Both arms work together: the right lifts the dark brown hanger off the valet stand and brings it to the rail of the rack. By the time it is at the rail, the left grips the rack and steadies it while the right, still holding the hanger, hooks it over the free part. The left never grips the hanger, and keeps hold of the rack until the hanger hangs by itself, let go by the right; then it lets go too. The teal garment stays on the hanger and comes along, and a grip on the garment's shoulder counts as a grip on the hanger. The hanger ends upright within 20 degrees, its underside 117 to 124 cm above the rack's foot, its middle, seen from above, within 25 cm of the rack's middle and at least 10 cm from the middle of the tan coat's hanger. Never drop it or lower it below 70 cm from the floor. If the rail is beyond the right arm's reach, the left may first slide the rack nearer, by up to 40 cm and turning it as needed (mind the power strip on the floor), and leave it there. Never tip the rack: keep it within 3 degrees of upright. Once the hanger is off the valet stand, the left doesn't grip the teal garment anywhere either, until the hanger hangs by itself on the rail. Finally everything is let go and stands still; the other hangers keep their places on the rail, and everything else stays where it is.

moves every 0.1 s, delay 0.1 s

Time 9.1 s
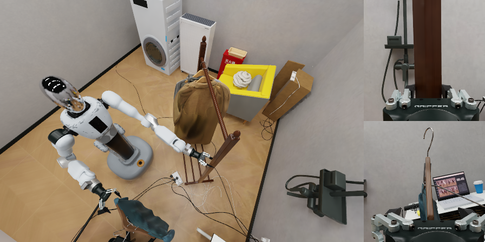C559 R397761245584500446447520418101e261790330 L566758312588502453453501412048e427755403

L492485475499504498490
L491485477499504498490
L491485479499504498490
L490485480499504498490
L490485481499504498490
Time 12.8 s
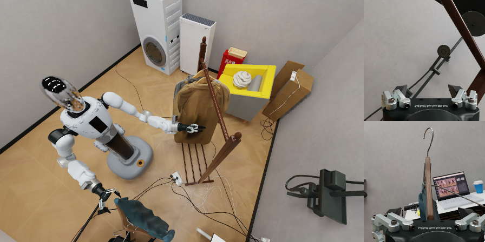C559 R397761245584500446447520418101e262790329 L543712364590466474457435437078e411781429

R507500496 L497467538482498500500
R513500492 L497467538482498500500
R516500489501500500460 L496465538482498499500
R516500489501500500460 L496464538481498499500e507494497
R510499494500500500460 L497465538481498499500e510492499
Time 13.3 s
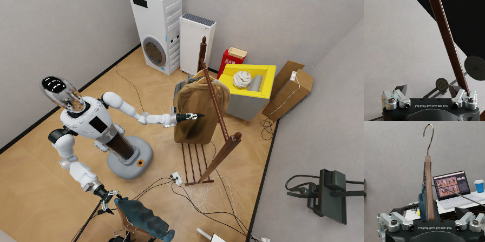C559 R402762242584501446447521418081e266791326 L541694383591459490458418461078e410781423

R503500498500500500460 L496464537483498499500
R500500499500500500460 L497466536483499500500
R500500499500500500460 L496466535482499499500
R500499499499500500470 L497472531485498499500e512488498
R500499499499500500473 L498478525488499500500e513488504
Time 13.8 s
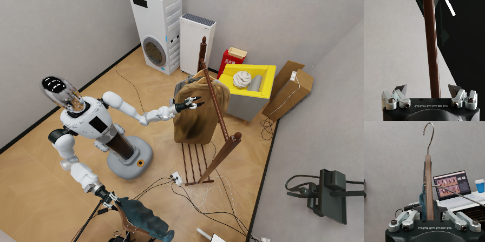C559 R404762241584501446447521418028e268792325 L539676401590457507458410488078e415776419

R500499500500500500473 L499487513494500500500
R501499500500500500473 L500496504
Re497498496 L502503501
Re497498496 L502503501
L502503501
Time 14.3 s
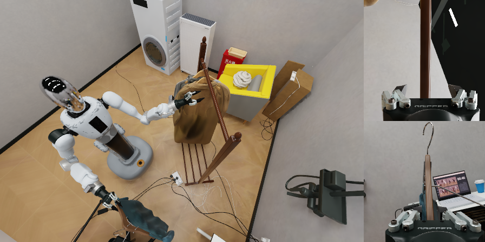C559 R404762240584501446447521418027e267792324 L538671405590457511457410495078e418773419

L502503501
L502502501
L501502500
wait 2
R499492499 L512496502501499500500
R498485498 L524492503
R498477496 L530487504
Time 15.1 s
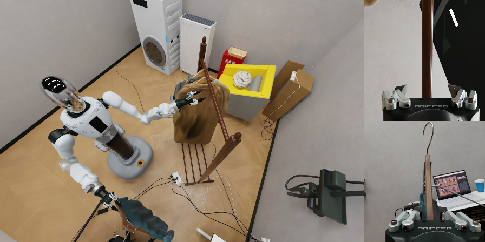C559 R404761240584501446447521418027e267791323 L540672406590457511457410494078e419773419

R497471495 L532487504500499501500
R497469495e500495481 L528488504500499501472e518477503
R497469495e498492478 L523490502500500501472e515481505
R497471496 L513495501501500500460
R497474496 L504498499500500500460
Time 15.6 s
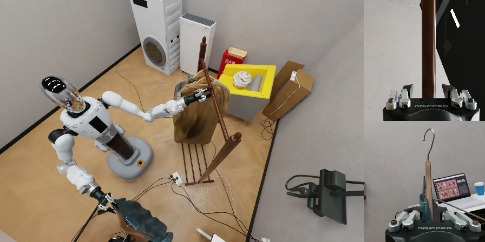C559 R403750238584502446447521418027e268789316 L554665408590458512458409494050e427762419

R498482498 L501500498500500500460
R499489499e496495491 L500499498500500500471
R499494500e495495493 L500501499500500500476
R499496500 L500501499500500500476
R499497501 L500501498500500500475
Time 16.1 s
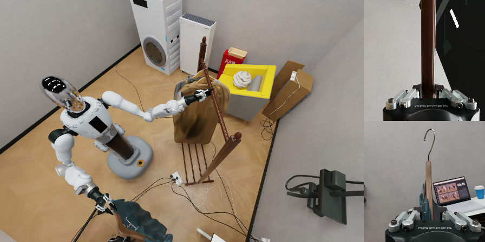C559 R402745237584501446447521418027e268788312 L555665408590457512458410494025e428761419

R499497500 L500500498
R499497500 L500501498
R500497500 L500501499
R500497500 L500501498
R499497500 L500501498
R499496500 L500501499
R499496500 L500501498
R499496500 L500500498
R499496500 L500501499
R499496500 L500501498
R499496500 L500500498
R499498500 L500501498
L500501498
L500500498
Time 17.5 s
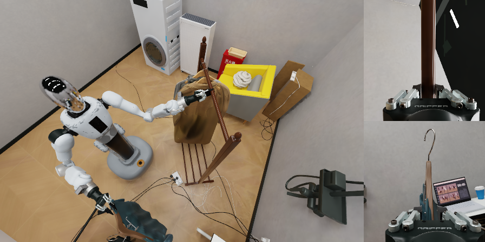C559 R402745238584501446447521418027e268788311 L555665408590457512458410494025e428761419

L500501499
L500501499
L500500498
L500500498
L500501499
L500501498
R506497508 L500500498
R511494516 L500501499
R519490526e508498488 L500501499
R522488531e510496483 L500500498
R526486539500496500490 L500500498
R528484543500495500490 L500501499
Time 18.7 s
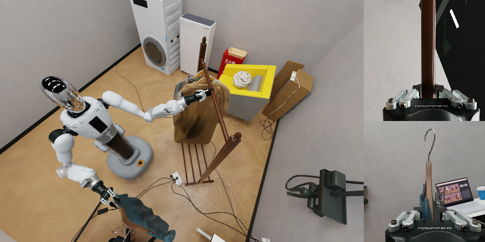C559 R408742245584501445446521418027e271788309 L555665408590457512458410494025e428761419

R528480545499492499490e520496479 L500501499
R528478546499490499490e516490471 L500500498
R527478546499488500490 L500500498
R527477547499486500490 L500501499
R526477546499486500490e523487472 L500501498
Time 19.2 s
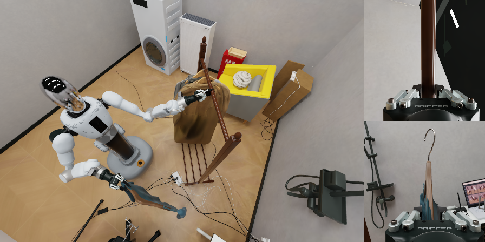C559 R422733268591501458459521411027e282787300 L555665408590457512458410494025e428761419

R526477546499486500490e524482468 L500500498
R526477544498487500490 L500501499
R526478544499487500490 L500501498
R526479544500487500490e533482477 L500500498
R526479544500487500490e531477473 L500501498
